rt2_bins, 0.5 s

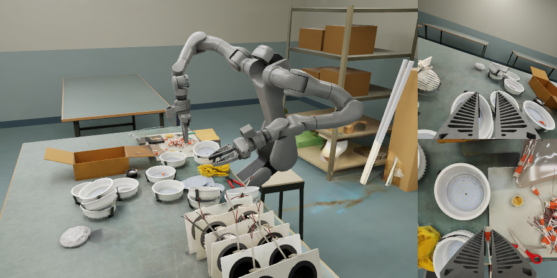R 337 -251 105, -7 1 -100, -8 -100 0, 11. L 369 269 196, 94 -2 -33, 9 -95 30, 35. Camera 894 1617 823, -33 -88 -34, -94 35 0

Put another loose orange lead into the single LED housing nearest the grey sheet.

0 177 157 130 128 128 169 239 128 128 128 128 128 128 179
